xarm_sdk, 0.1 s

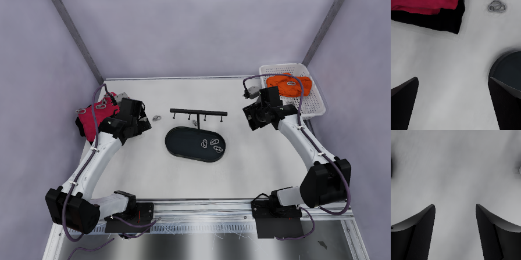R 335 -238 168, 57 15 -81, 44 -89 14, 47. L 289 275 205, 64 26 -72, 42 -91 5, 84. Camera -177 13 955, 52 1 -86, -1 -100 -2
right.set_servo_cartesian([335.3, -238.0, 167.6, 169.8, -35.1, 32.5])
right.set_gripper_position(479)
left.set_servo_cartesian([289.4, 274.5, 205.1, 176.4, -43.6, 27.4])
left.set_gripper_position(850)

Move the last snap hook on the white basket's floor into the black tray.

right.set_servo_cartesian([385.3, -292.0, 177.2, 173.5, -39.4, 18.4])
right.set_gripper_position(511)
left.set_servo_cartesian([289.4, 274.6, 205.3, 176.4, -43.6, 27.3])
